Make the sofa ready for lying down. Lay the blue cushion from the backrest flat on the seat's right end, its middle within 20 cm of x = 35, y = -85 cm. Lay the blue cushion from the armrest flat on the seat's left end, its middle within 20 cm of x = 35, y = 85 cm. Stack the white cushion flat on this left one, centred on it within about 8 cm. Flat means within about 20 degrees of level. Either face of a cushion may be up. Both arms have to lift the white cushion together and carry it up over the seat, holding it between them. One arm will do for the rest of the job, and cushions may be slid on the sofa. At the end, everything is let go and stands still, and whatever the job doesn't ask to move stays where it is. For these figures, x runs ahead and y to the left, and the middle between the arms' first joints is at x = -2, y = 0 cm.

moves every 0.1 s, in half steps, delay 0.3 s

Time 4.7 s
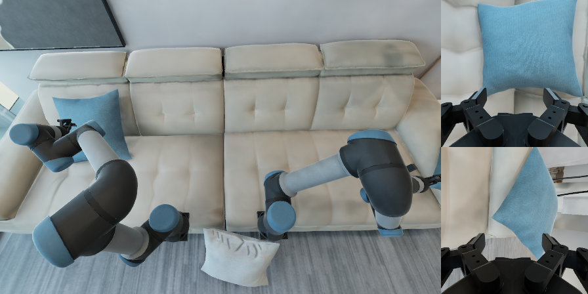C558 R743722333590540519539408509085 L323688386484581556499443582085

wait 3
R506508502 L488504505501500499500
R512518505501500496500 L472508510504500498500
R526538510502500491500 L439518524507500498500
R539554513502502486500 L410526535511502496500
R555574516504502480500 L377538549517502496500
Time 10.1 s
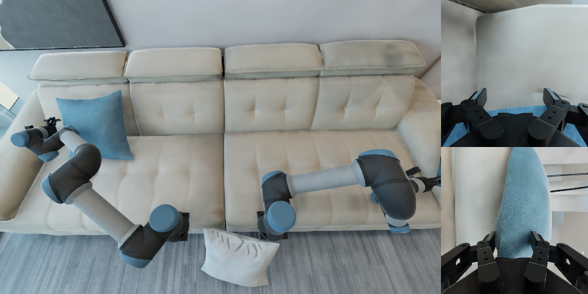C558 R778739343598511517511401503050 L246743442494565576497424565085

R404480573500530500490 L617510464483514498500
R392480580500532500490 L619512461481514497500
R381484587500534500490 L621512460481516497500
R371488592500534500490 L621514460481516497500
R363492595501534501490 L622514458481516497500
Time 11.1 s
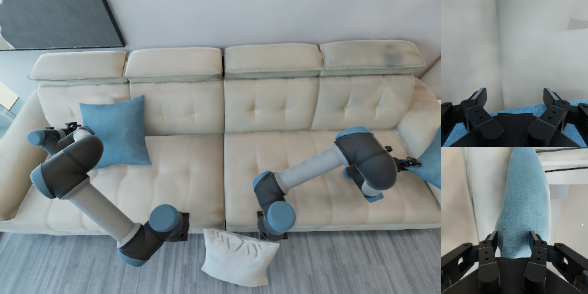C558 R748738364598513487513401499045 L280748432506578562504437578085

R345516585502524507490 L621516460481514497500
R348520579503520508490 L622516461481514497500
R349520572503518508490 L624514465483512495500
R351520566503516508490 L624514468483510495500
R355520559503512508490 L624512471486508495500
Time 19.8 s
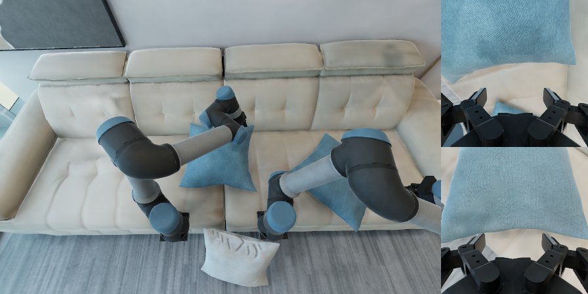C558 R703735321469587538574497568084 L538718405535593490535497594085

R505528494 L730548508494560500500
R501516496 L727556511497556500500
R500510497 L722572515497544500500
R499508499 L716588518497534500500
R499506499 L708604521497522500500
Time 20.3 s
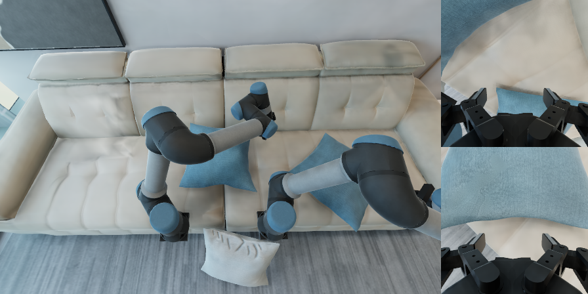C558 R706743319468587539573496568084 L573723407529593477564499577085

R499504499 L701616523499514501500
L684616524499508501500
L670612522
L637596517
L610580514
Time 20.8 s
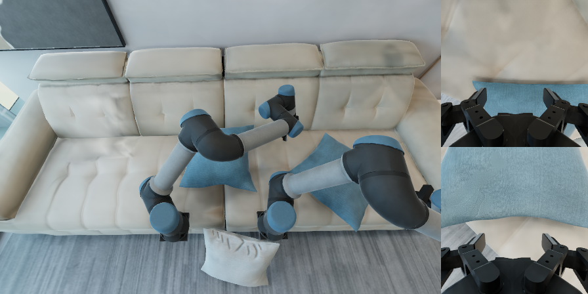C558 R706744319468586539573496568084 L604736410526593472574499567085

L571558510
L543540506
L523526504
L510518504
L503514503
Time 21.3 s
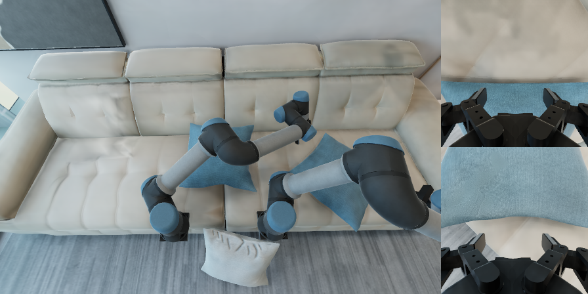C558 R706744319468586539573496568084 L622747412526592472575499566085

L501512501
L499510501
L499506501
hold
hold
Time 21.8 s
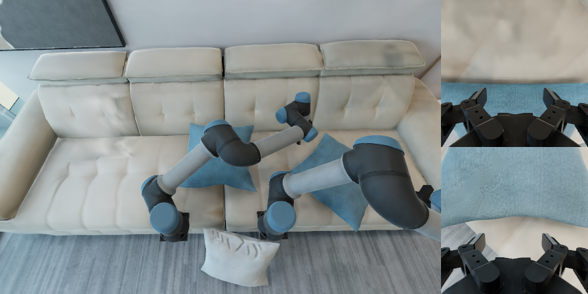C558 R706744319468586539573496568084 L624749412525593472575500566085

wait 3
R501508501 L501508499
R501518501 L503516497
R500540503 L505538494
R497562503 L506558490501500499500
R496584504 L510578485
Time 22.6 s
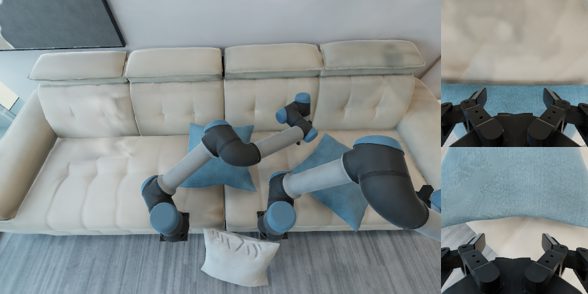C558 R706744319468586539573496568084 L623750413525593472575500566085

R495598506 L512590484
R493598507 L513592482
R491596508 L513590482501500499500
R488586511 L512580484
R487576512 L512572484
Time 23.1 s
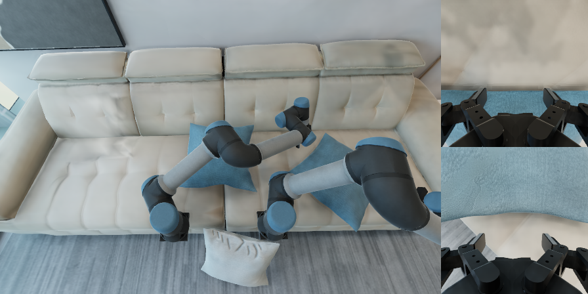C558 R706754319469587539573496568084 L625759411526593472575499566085

R485564514 L512562484
R484556515 L512554484
R481544521 L514542481
R479534524 L517532478
R476524527 L520522475
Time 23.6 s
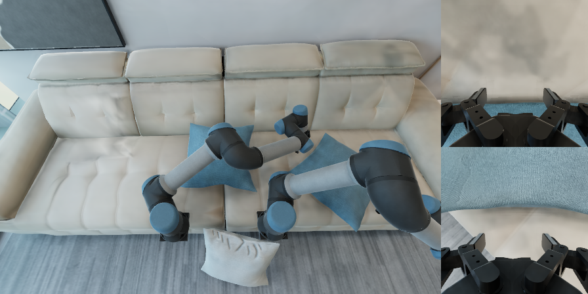C558 R705765320469587539573496568084 L627769409526593473575498566085

R473518527 L522516472
R473512527 L521510473
R475506526 L521506473
R480504522 L519504479
R483502519 L516502482
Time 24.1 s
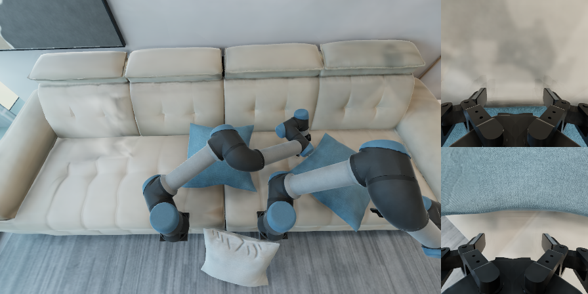C558 R702769323468587539573496568084 L629773406526593473575498566085

R487502515 L512502487
R488502513 L511500488
R489500512 L511500488
R491500510 L509498490
R492500512 L509498490
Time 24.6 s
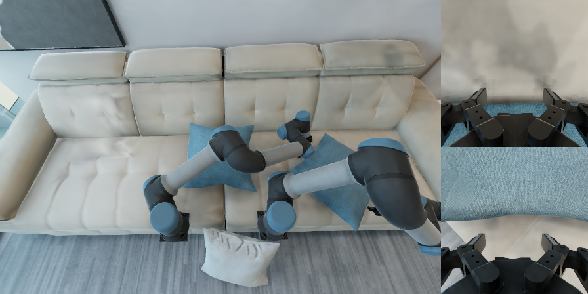C558 R700769325469587539573496568084 L631774404526593473574498567085

R492502512 L509498490
R492502512 L509498490
R494502510 L508498488
R491490513 L506486490
R488480516504498501500 L505474491
R486456522 L500448494503500500500
R483436528506496500500 L493422499504498498500
R477408541508492499500 L479384506507496495500
R472384550510490498500 L468356512508492494500
R462362568513486498500 L447328517512490492500
